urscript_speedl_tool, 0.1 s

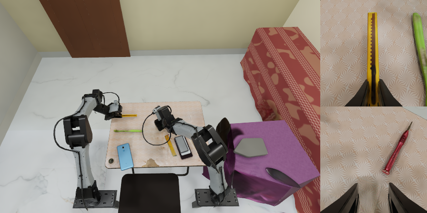R -19 933 510, -36 77 53, 81 -2 58, 37. L -272 926 548, 67 74 6, 4 4 -100, 12. Camera 983, -1 83 55, 100 1 0

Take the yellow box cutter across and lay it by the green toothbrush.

speedl(in_tool([-0.020, -0.005, 0.043, -0.78, 0.14, 0.86]), a=5) # right
rq_move(161) # right
speedl(in_tool([-0.044, 0.000, 0.050, 0.00, 0.00, 0.00]), a=5) # left
rq_move(255) # left
